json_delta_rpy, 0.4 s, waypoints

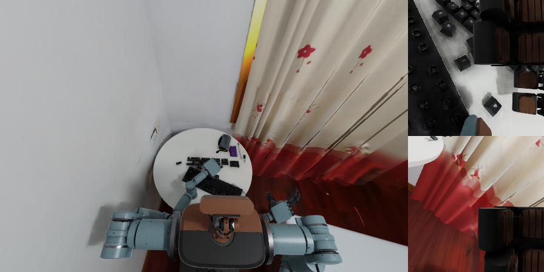R 276 -411 142, 78 1 -62, -4 100 -2, 145, tips -79 -43 124, -125 -204 92, -101 -217 86, -14 -82 62, 6 -92 53. L 479 -16 35, 8 22 -97, 91 -41 -2, 43, tips -73 77 106, -77 127 113, -55 141 112, -12 82 61, 8 92 54. Camera -103 67 1176, 64 1 -77, 3 -100 1

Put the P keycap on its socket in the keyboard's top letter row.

{"right": {"grip": 0.99, "thumb": {"thumb_x": 0.0, "thumb_y": -0.1, "thumb_z": 0.0}, "index": {"index_x": -0.1, "index_y": -0.1, "index_z": -0.2}, "middle": {"middle_x": -0.1, "middle_y": -0.1, "middle_z": -0.1}}, "left": {"position": {"x": 14.4, "y": 2.0, "z": -10.6}, "rotation": {"roll": 0.2, "pitch": -0.4, "yaw": 0.0}, "grip": 0.19, "thumb": {"thumb_x": 1.0, "thumb_y": 4.8, "thumb_z": -4.5}, "index": {"index_x": 5.6, "index_y": -13.6, "index_z": -5.1}, "middle": {"middle_x": 5.5, "middle_y": -14.5, "middle_z": -4.1}, "ring": {"ring_x": 0.0, "ring_y": 0.0, "ring_z": -0.1}, "little": {"little_x": 0.0, "little_y": 0.0, "little_z": -0.1}}}
